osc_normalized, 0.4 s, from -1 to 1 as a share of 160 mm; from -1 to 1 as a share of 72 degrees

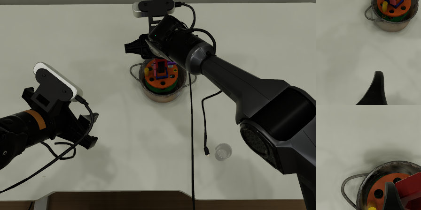R 446 5 155, 44 7 -89, 17 -99 0, 46. L 244 156 247, 53 -39 -75, -59 -81 0, 58. Camera 6 -3 885, 37 1 -93, 3 -100 0

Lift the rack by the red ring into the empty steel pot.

[0.074, 0.009, -0.148, -0.004, 0.008, 0.002, 0.14, 0.000, 0.000, 0.000, 0.000, 0.000, 0.000, -0.17]
